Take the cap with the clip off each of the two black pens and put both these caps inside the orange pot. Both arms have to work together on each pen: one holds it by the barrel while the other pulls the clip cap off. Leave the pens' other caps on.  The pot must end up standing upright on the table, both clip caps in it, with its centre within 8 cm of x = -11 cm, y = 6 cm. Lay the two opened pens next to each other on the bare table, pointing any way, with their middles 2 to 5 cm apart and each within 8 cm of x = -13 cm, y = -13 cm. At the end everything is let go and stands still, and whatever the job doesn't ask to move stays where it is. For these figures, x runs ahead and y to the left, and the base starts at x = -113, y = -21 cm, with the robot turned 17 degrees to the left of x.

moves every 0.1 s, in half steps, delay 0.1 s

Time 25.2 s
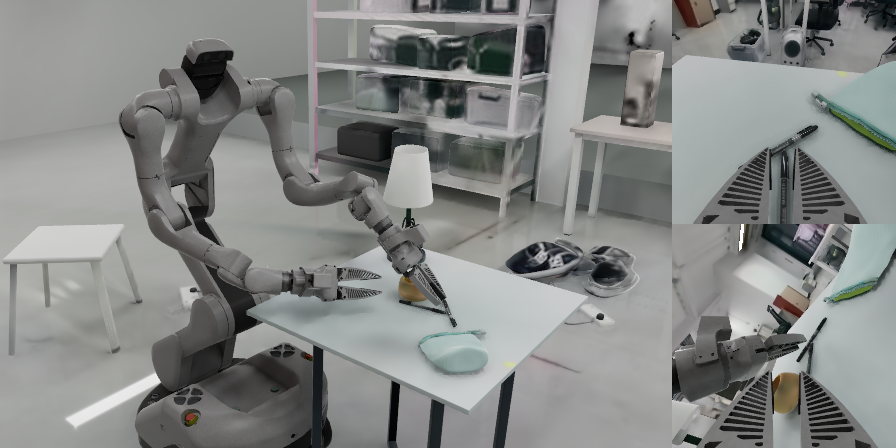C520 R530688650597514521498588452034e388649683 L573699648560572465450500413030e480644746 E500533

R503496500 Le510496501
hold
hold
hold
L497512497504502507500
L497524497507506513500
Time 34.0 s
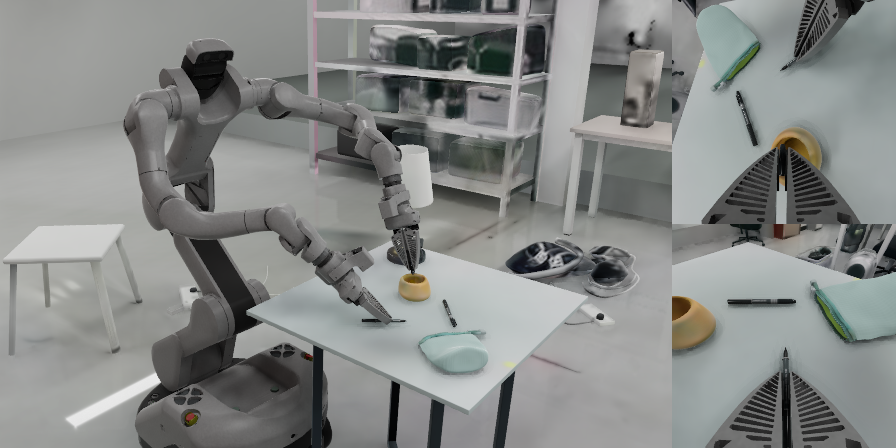C520 R536706631568574502502501400007e400640653 L557685674523590462416538539009e518589783 E500533

R501502499500500500515 L499504510
R501498499500500500513 L504502510
R503496497 L501506510
R500488497 L501504507
R500478497 L501502504
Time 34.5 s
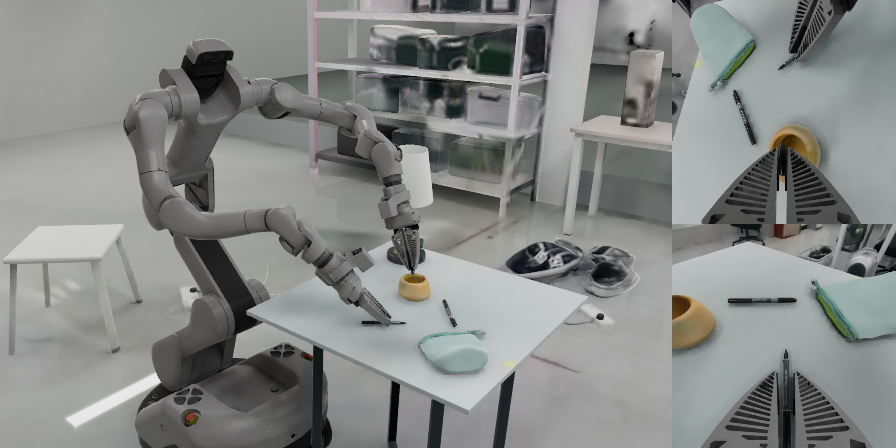C520 R536706632567574502502501400019e400640653 L556686676522590462416537540009e518589784 E500533

R499476496 L501502504e496514504
R499476490 Le493516504
R499478490 L496512507
R497478492
R499482493 L506496500
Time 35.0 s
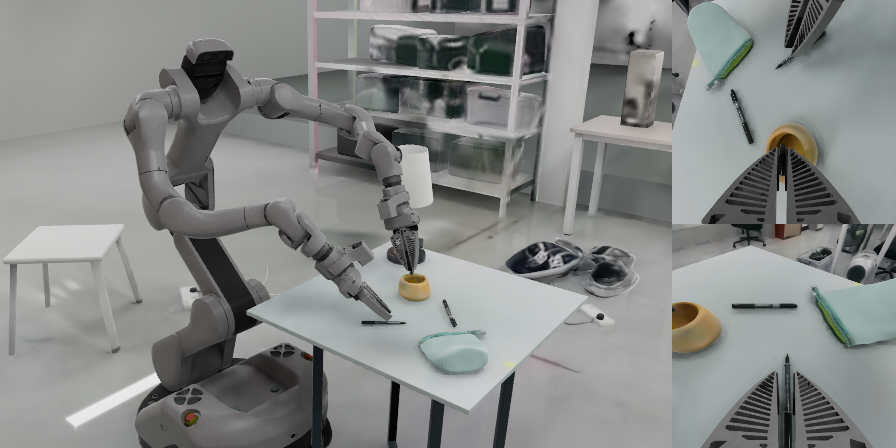C520 R535701632567574502502501400019e400640653 L556687676522590462416537540009e517590784 E500533

R499484493 L506496500
R499484493 L506496500
R499484493 L504498501
R499486493 Le494514503
R499486493 Le494516503
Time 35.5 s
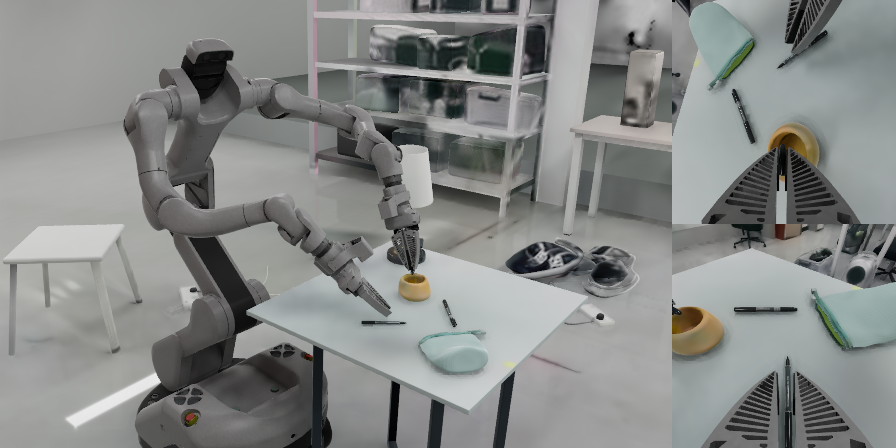C520 R535699632567574502503501400019e400640652 L557685676523590462416538540009e517591785 E500533

R499486490 L492508503
R499488490
R500488492 L503498500
R499490493
R499488493
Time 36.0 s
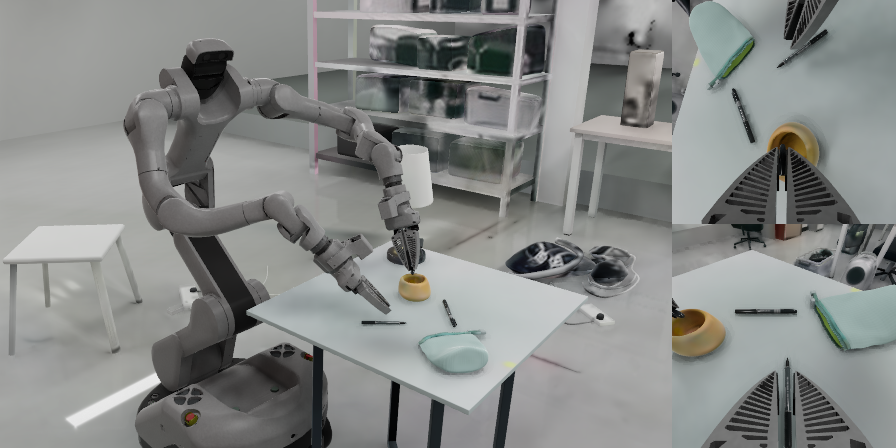C520 R535697632567574502503501400019e400640652 L556687676522590462416537540009e517592785 E500533

R499490493
R499490493 L501498501
R500490492e497496486 Le494514503
R499490490e496496484 Le494516503
R499492490 L493508501
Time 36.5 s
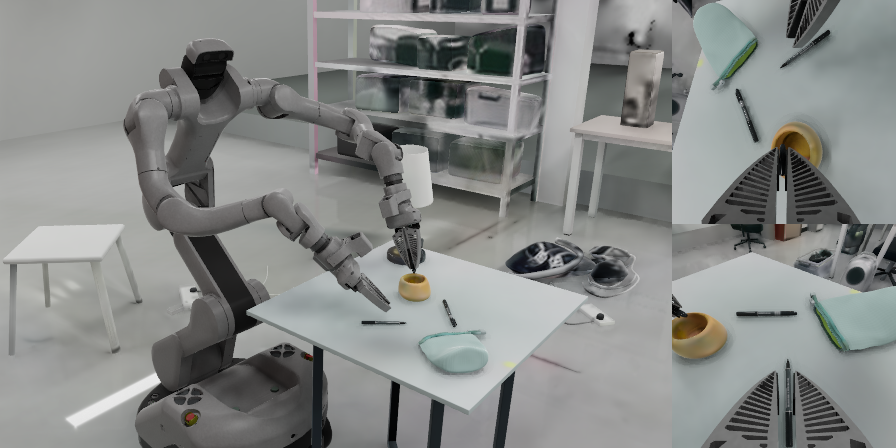C520 R534696631567574502502501400019e400639651 L556686676522590462416537540009e516593785 E500533

R499492496
R499492499 L504496499
R499492496
R499494496
R500496494
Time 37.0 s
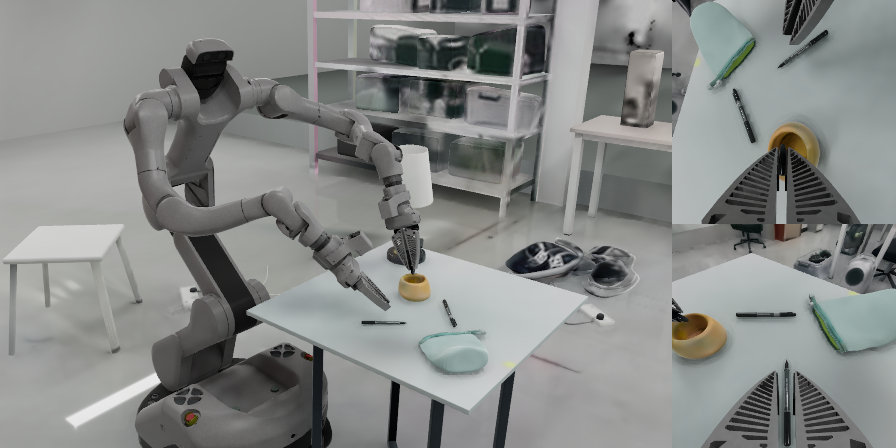C520 R534694632567574502502501400019e400639650 L557687676522590462416537540009e516594785 E500533

R500496494
R500496494
R500496494
R500498494
R499498496
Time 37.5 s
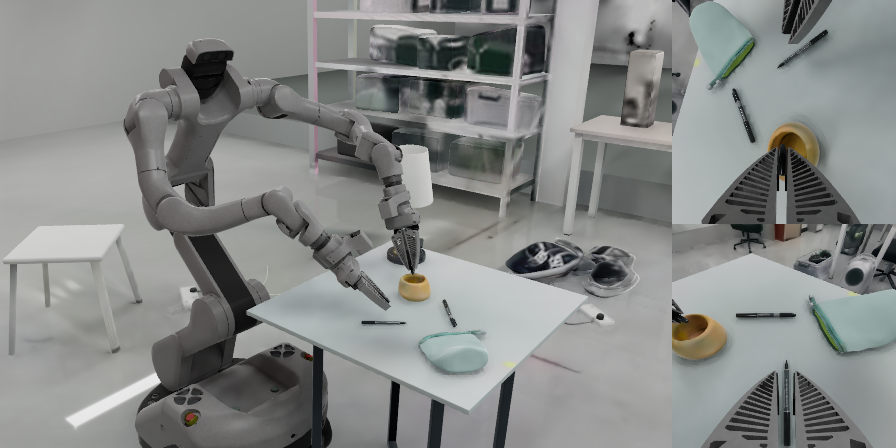C520 R534694631567574502502501400019e400639650 L557687676522590462416537540009e516595785 E500533

hold
hold
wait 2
L503512497
L507522493
L507528490
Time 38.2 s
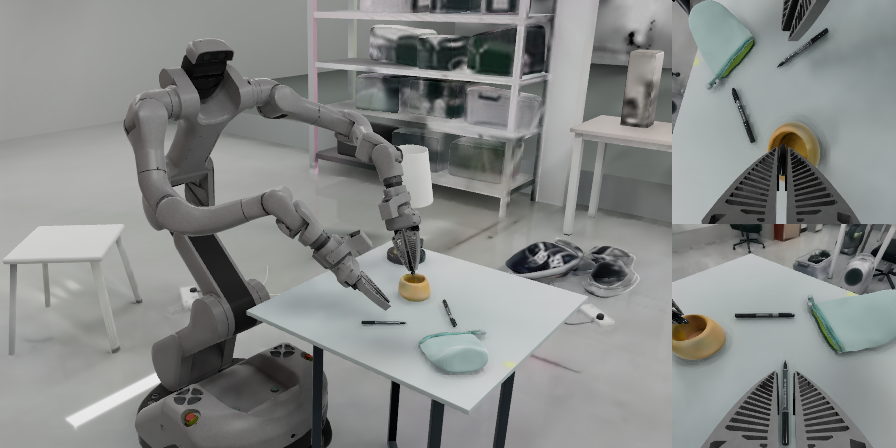C520 R534694631567574502502501400019e400639650 L557689676522590463416537540009e516596784 E500533

L508520489
L507518490
L506518491
L504516493
L506514494
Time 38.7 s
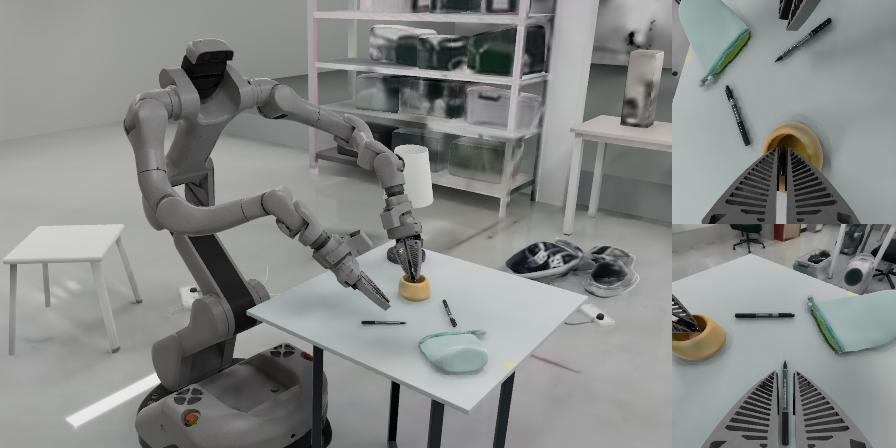C520 R534694631567574502502501400019e400639649 L558695674522590463416537540009e516599782 E500533

Re496496487 L504508496
Re496496487 L503504497
R503498497 L503502497500500497514
R504498501 L501500499500500497511
R503498503 L500498497499500499510
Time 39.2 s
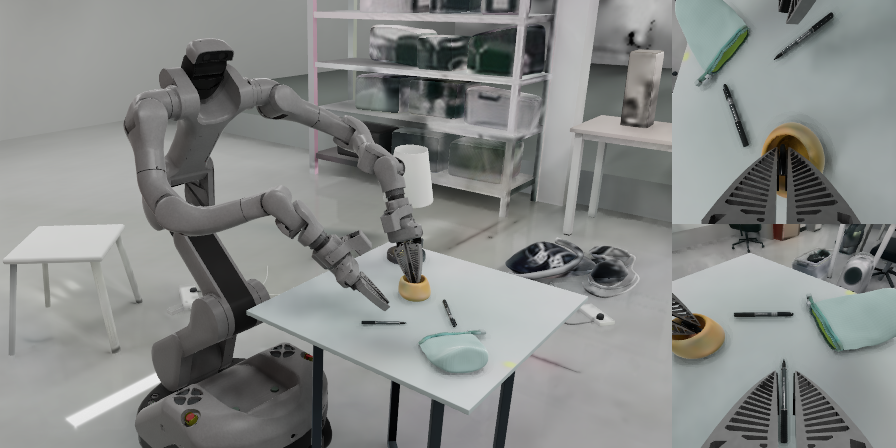C520 R534694630567574502501501400019e399639648 L559696674523590462416538540018e516600782 E500533

hold
hold
hold
R501500501501500499500 L496490493
R501498504504502496500 L494480489
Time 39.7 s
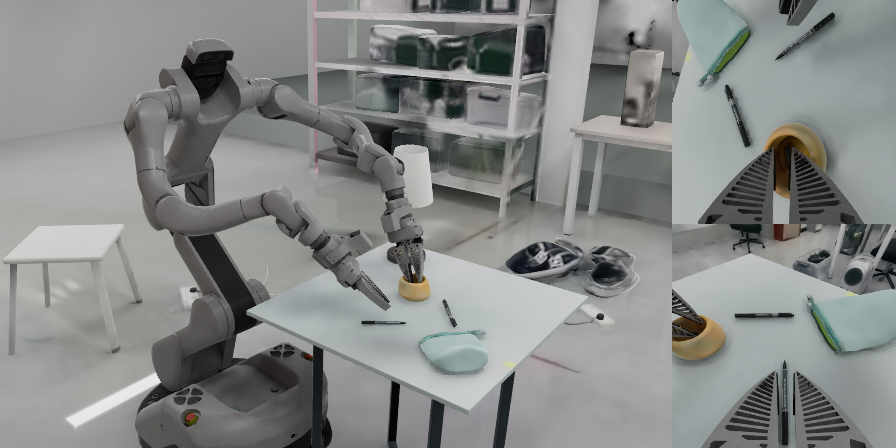C520 R534694631568574502502501400019e399639648 L559695674523590462417538540019e516600781 E500533

R500498506507504496500 L494472486
R499500504507506496500 L497470483
R500500506507504496500 L498470482
R501500507507502496500 L498476484
R501498507508506494500 L501482482497496503500
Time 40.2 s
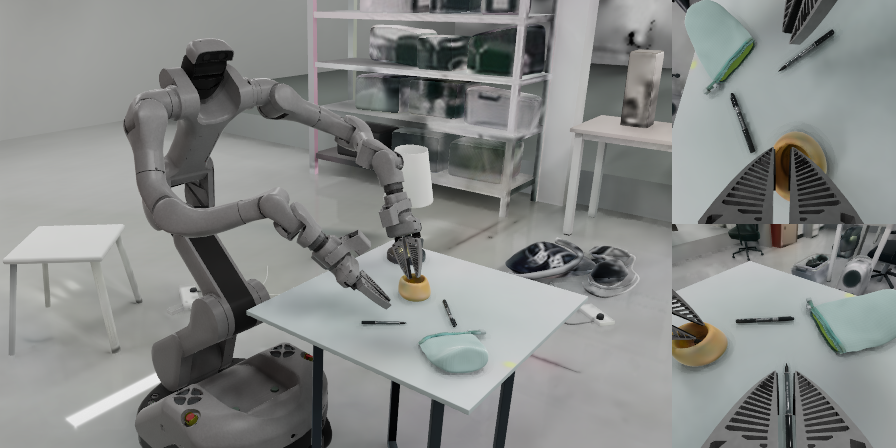C520 R535693632570571503499505400019e398640650 L557690670523590462416538540019e517599779 E500533

R501498507511508491500 L504484476494492506500
R501498513514508491500 L504484473493490510500
R501498510514508491500 L503484472493490510500
R500500508508506494500 L503490483494494506500
R499500507508504494516 L503496480494494506513
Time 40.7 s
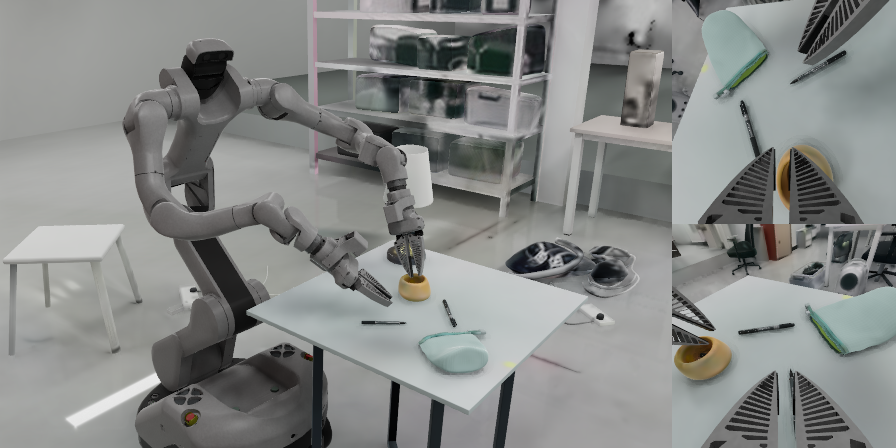C520 R535692633575566505494514401019e395643654 L558686665520589459412535533019e518601776 E500533

R501496507510506493516e487508507 L506502477494492509513
R501496507513508493510 L507498470493490510507
R500500503513508493500 L511496469492488509500
R501498504511508491500 L510498470492490509500
R500500508510506493500 L508502472492492509500
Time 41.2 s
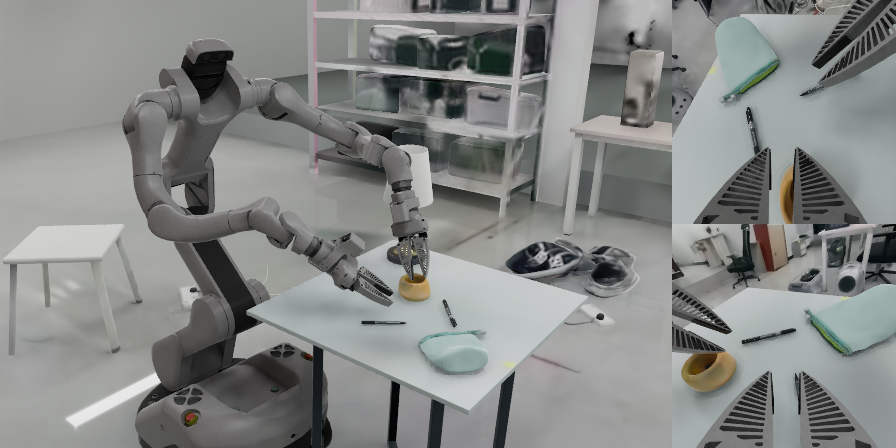C520 R537691634579560506490523403034e393644657 L559686659517588455408530524030e518604772 E500533

R500498508510506493500 L511504472492492509500
R501496507511508491500 L511506469492492509500
R501498507513508493500 L511504469493490507500
R500500508511506494500 L511504469493490507500
R500500506507504496500 L508502477496494507500
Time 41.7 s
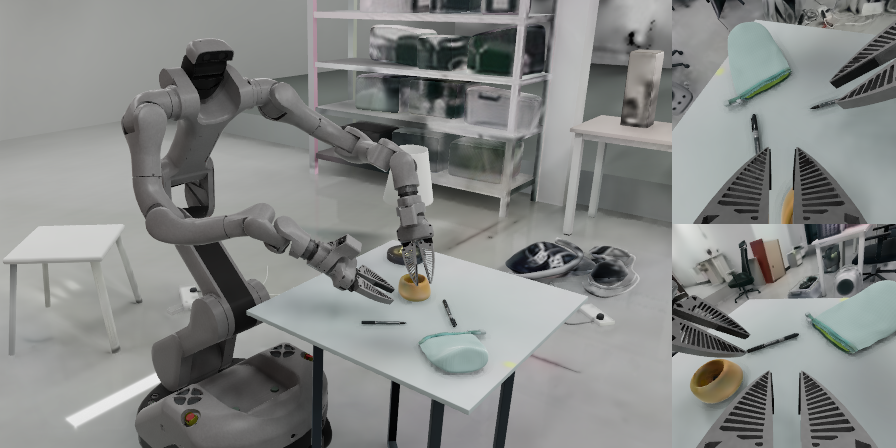C520 R537689636583555507487531406034e390646661 L562688652515586451404525515030e517607767 E500533

R499500504508506494500 L510504479496494507500
R500498503510508493500 L511506474493494507500
R500498506511506494500 L511508472492492509500
R501496507511506494500 L513510473492492509500
R501496504510506493500 L514508472493492507500
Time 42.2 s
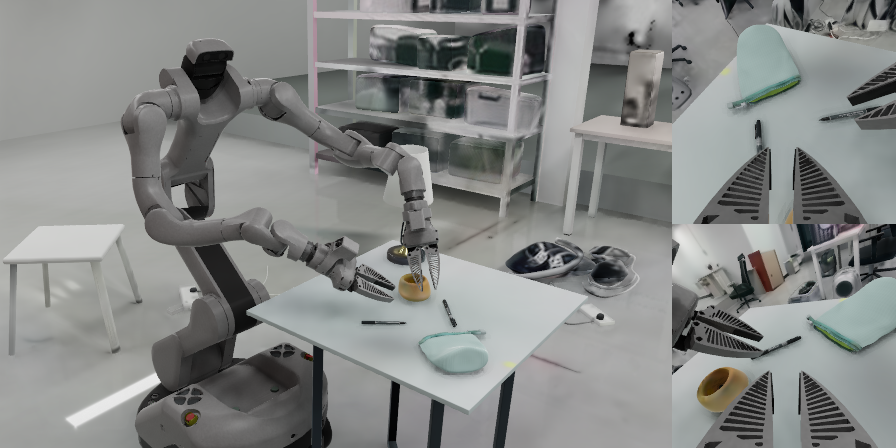C520 R538688637587550507484539409034e389648665 L566691646512584448402519507030e517610762 E500533

R500500506507506496500 L510506479494494506500
R499502504508506494500 L508504477494494506500
R500498506510506493500 L514508477493494507500
R500498506511506494500 L515508473493492507500
R500498508511506494500 L517510474493492507500
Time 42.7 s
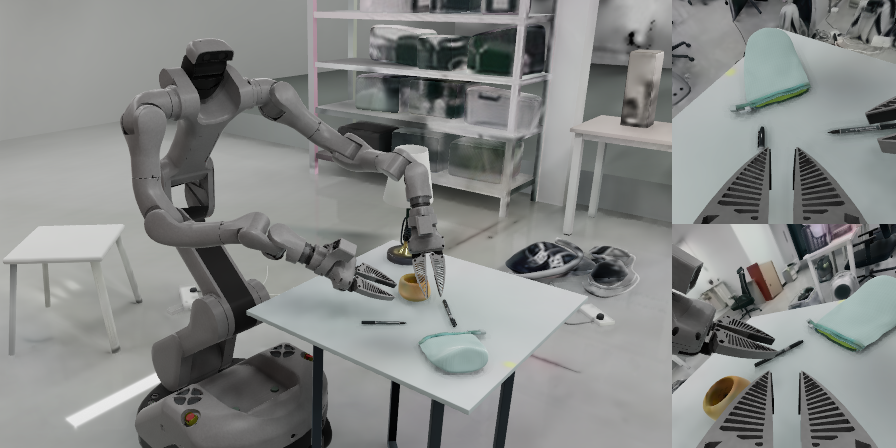C520 R539687639589545506483545412034e388649669 L569693642511583445401514501030e517611758 E500533

R500498506510506493500 L514508472492492509500
R499502504508506494500 L511506480494494506500
R499500504508506494500 L510504482494494506500
R499498504511506494500 L513506482493494507500
R499500504511506494500 L515508482493494507500
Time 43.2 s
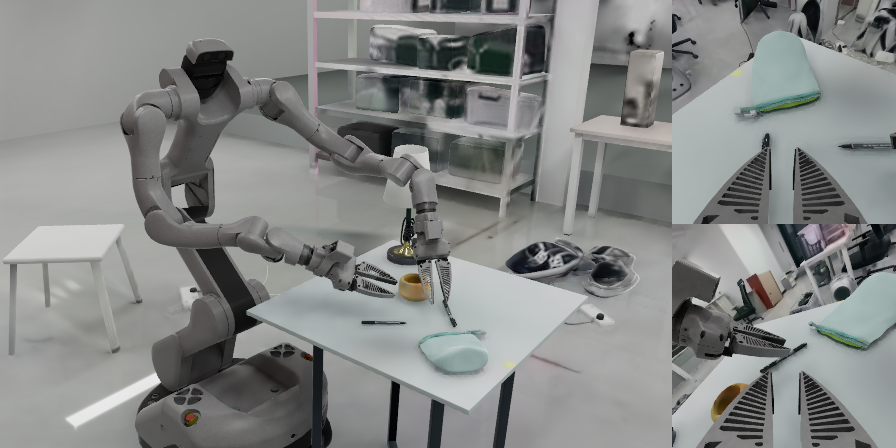C520 R539686640591540505481552417034e387649673 L572695638510580441400508495030e516612754 E500533

R500500506508504494500 L514506483494494506500
R500500506507504496500 L513502484494494506500
R499498501507504496500 L511502486494494506500
R499500501507506496500 L511504486496494504500
R497500500507504496500 L508504486496496504500
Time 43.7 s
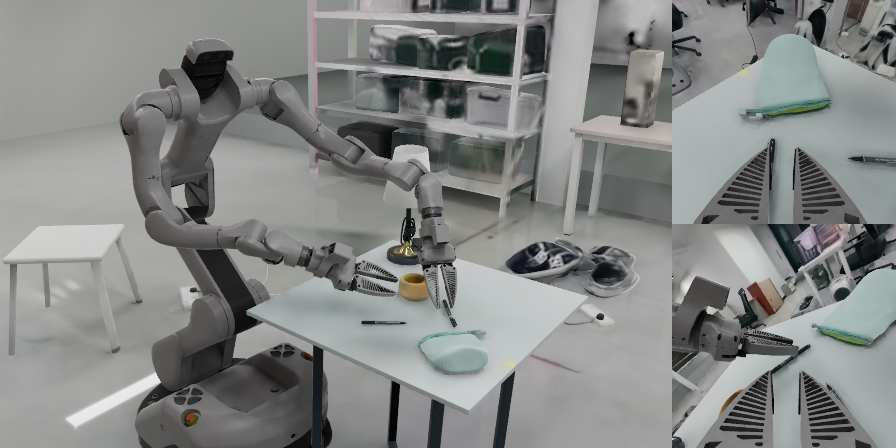C520 R540685641593536504481557420034e386649676 L575697635509579439401503489030e516612750 E500533

R497502500506502497500 L506500489
R499502499506504497500 L507498493
R499500501506504497500 L506498491
R499502501506504497500 L506500491499498501500
R496502499506504497500 L506500494
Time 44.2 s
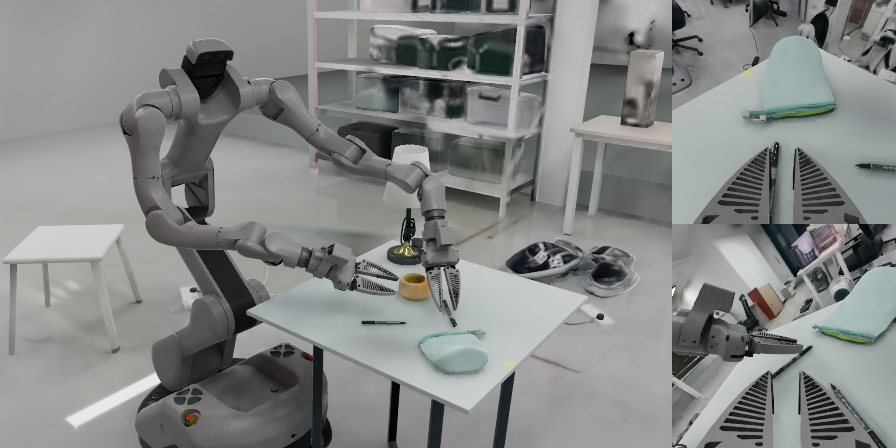C520 R540685642594534503481560423034e386650678 L577698634509578438401502488030e516611747 E500533

R497502500506504497500 L507500496
R497500500506504497500 L508500494
R497500500506502497500 L506500494
R497502500 L504500496497500500500
R499502499504502499500 L504500496
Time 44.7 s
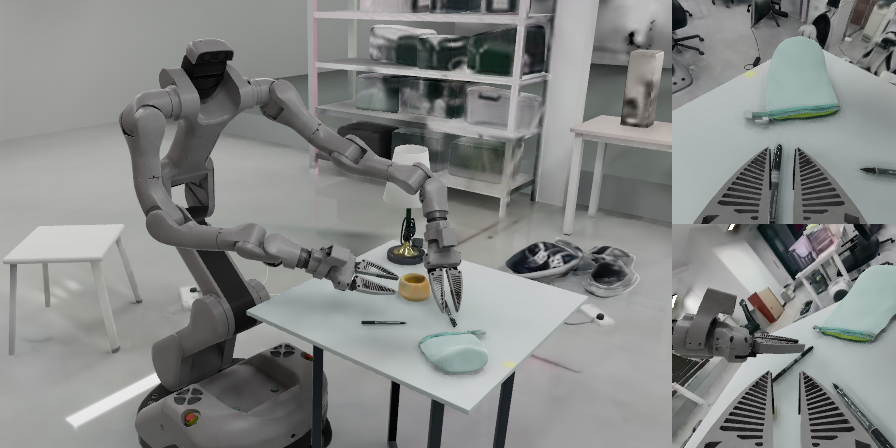C520 R540685642595532502481563425034e386650680 L578698633509577437401501487030e517610746 E500533

L504502496
R499500501503504497500 L504502496
R499498501503504497500 L504500496
R500500503504502499500 L504500496499500501500
R500498500503502497500 L504502496
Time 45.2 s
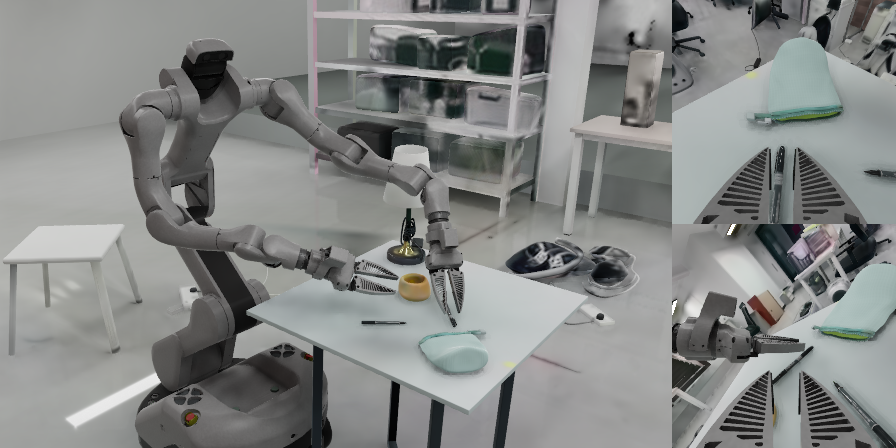C520 R540685642595531501480565427034e386650681 L579699632509577437401501487030e517610744 E500533

L504500496
R501500501503502497500 L501500496
R501500501504502499500 L503500497
hold
hold
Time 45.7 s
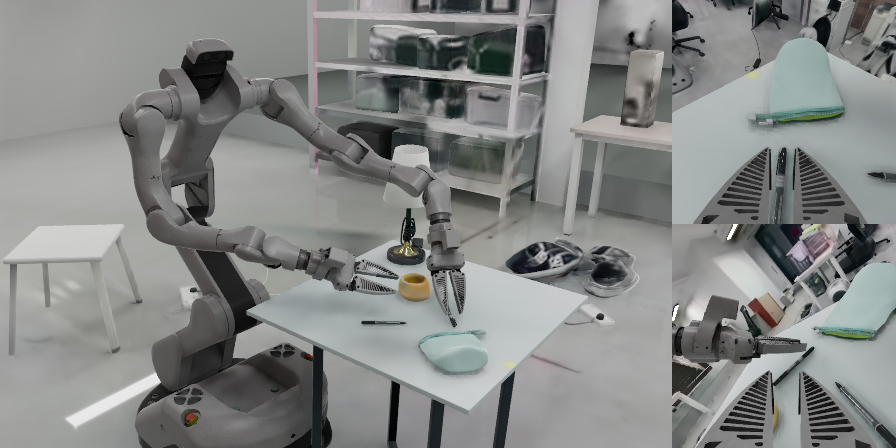C520 R541684642596529501480567428034e386650682 L580699632509577437401500487030e517609743 E500533

hold
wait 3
L501512496500496500500
L501524493501494501500
L500520494
L501514496
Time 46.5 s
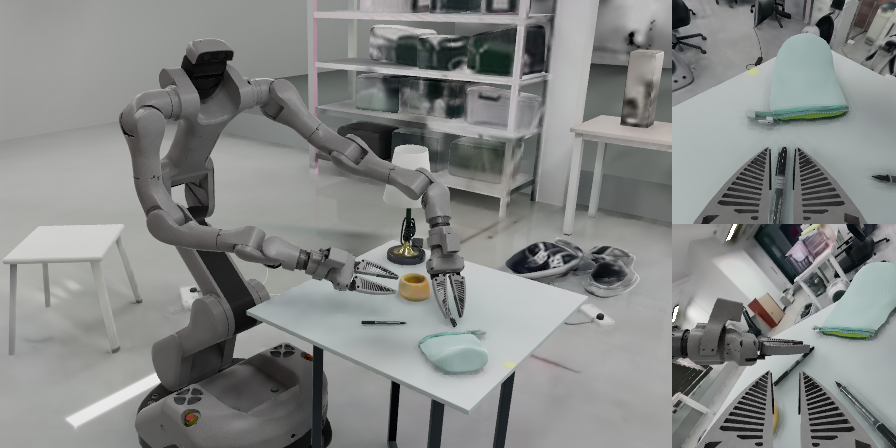C520 R541684642596529501480567428034e386650682 L580702631509577437401500485030e516609741 E500533

L504516499
L503518500
L503514500
L503508500
L503504500
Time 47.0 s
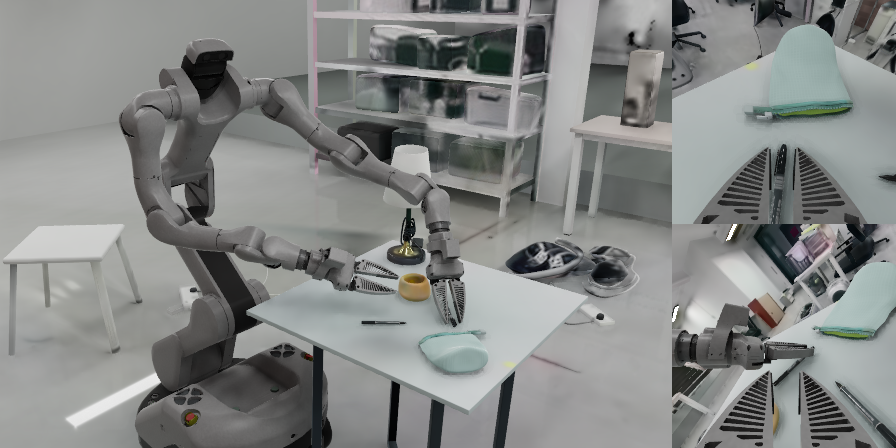C520 R541684642596529501480567428034e386650682 L580706631509577437401500485030e516609739 E500533

L501502501499498499469
L501502501499498499469
L500504503500500500488
L500504503501500501489
L499502501501500501489
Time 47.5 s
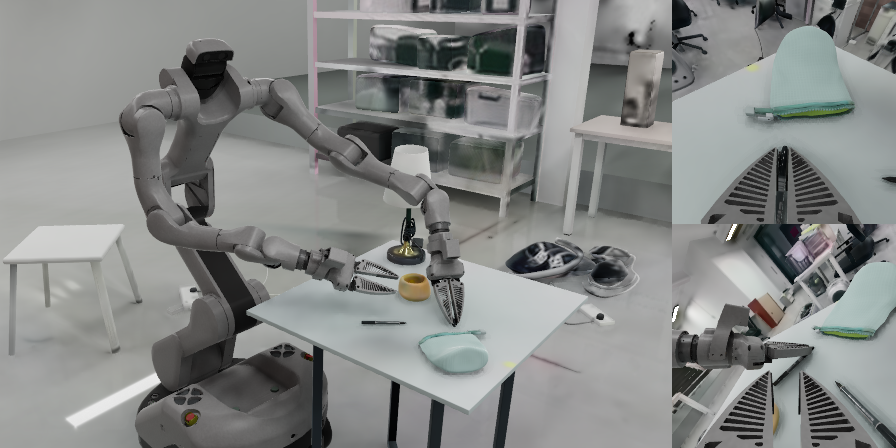C520 R541684642596529501480567428034e386650682 L581706630510577437401500485011e516610740 E500533

L499502501500500500489
L496490504497494503490
L492476506493488507490
L486476506487480513490
L483482509483474514490
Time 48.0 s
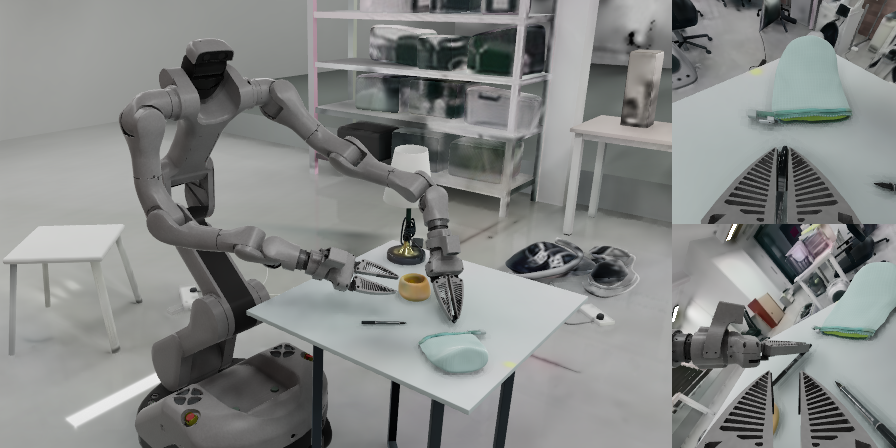C520 R540684642596529501480567428034e386650682 L580701630512574434403495477011e514614745 E500533

L477490511483472517490
L469492512483472517490
L466492509482472518490
L460492509482472518490
L459490507482472518490
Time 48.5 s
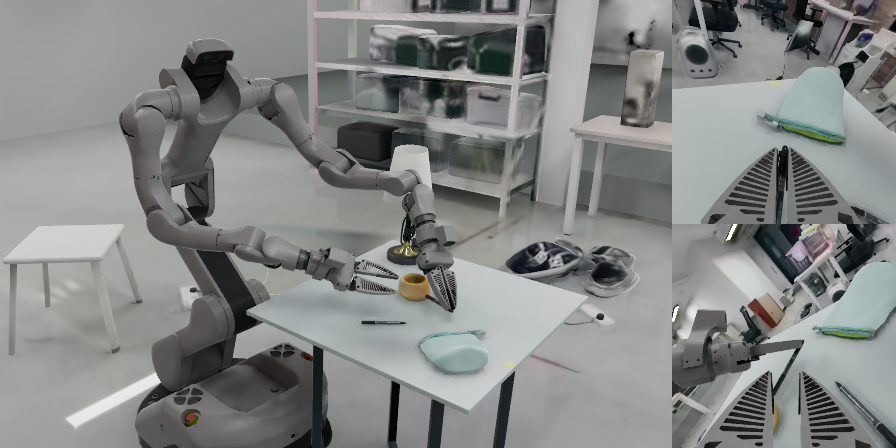C520 R540684642596529501480567428034e386650682 L576695634523563426416474452011e501630756 E500533

L456488505482472518490
L456488505480472520490
L456486505479472519490
L459484504479472519490
L458480503480472520490
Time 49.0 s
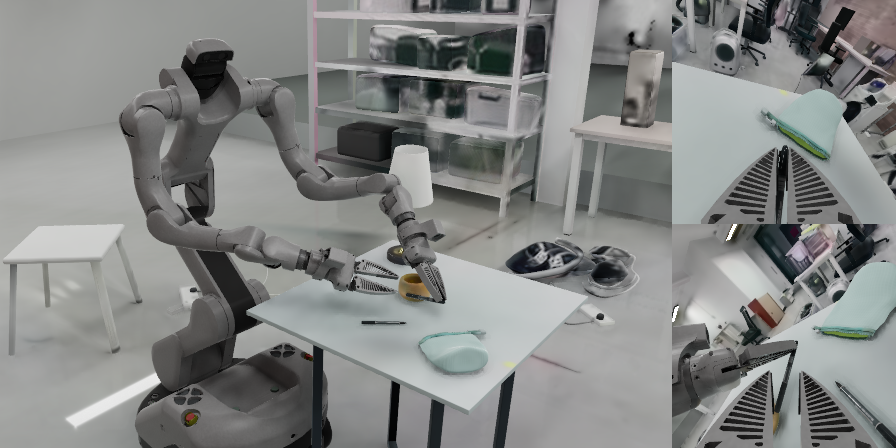C520 R541684642596529501480567428034e386650682 L569691637534555424436454438011e481644757 E500533

L462476502480470520490
L463474500479470519490
L465474499477472517490
L470470502477470517490
L483480500486482511490
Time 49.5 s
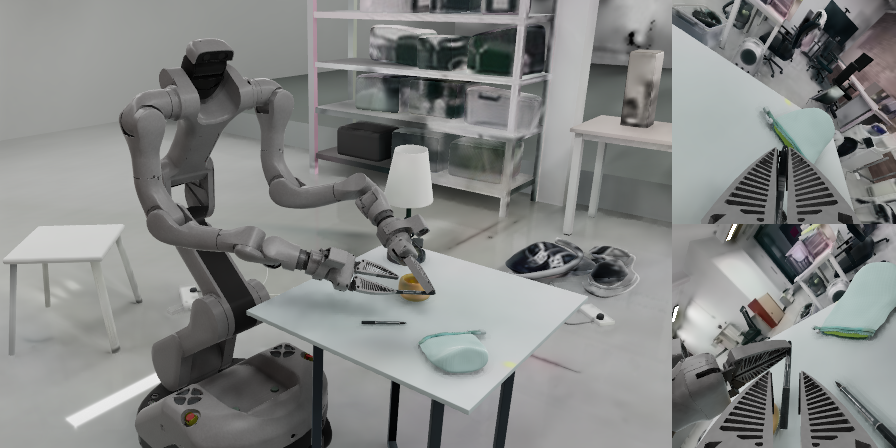C520 R541684642596529501480567428034e386650682 L562685638546548425460436434011e463650752 E500533

L490490496493494504490e487502501
L501494499e506500511
L503500503
hold
hold
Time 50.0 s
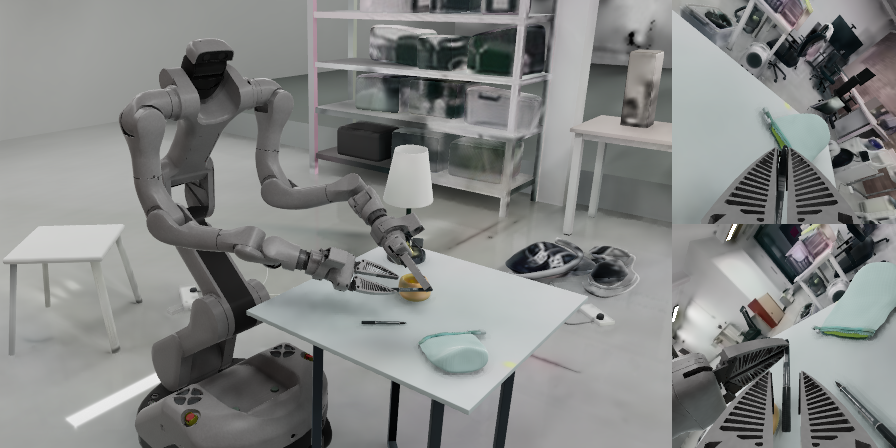C520 R541684642596529501480567428034e387649682 L562685638547547425461435435011e458651751 E500533

hold
R511502500
R524506498
R533502498
R535498501 Le514500517
R537498503497500497500 Le517500523
R527496504 L504504507
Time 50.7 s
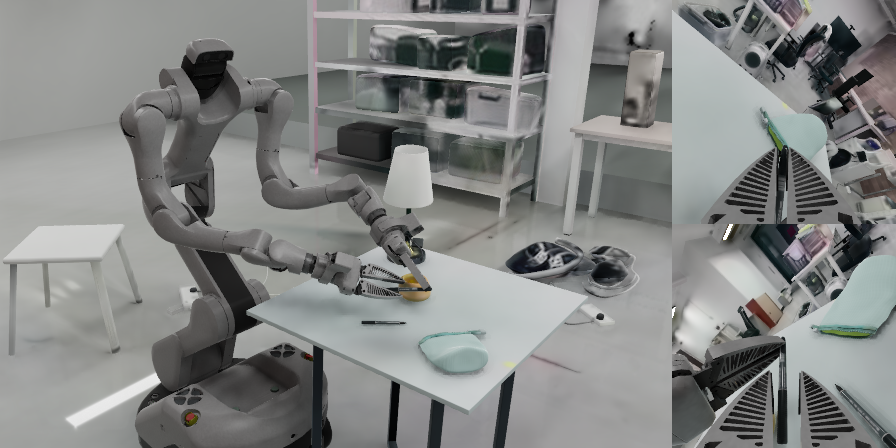C520 R546688641596530499479568429034e391648681 L562684638547547425462435435011e459651753 E500533

R523494506
R523496506
R521494504
R517492506 Le516498518
R511492506499498499465 Le514498517
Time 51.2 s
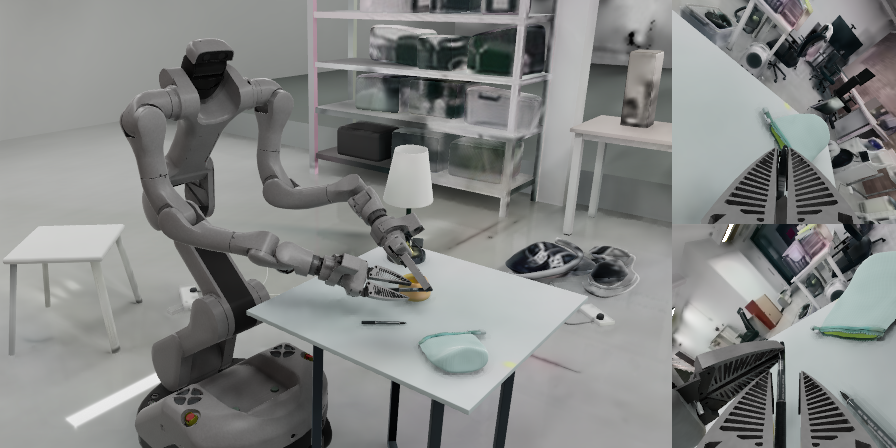C520 R550688641596529499479568430034e394647681 L561684637546547425461434435011e460651754 E500533

R507492507499498499465 L504504507
R506492506499498499483
R504496501499498499491
R504496501497498500491
R503494500497498500491
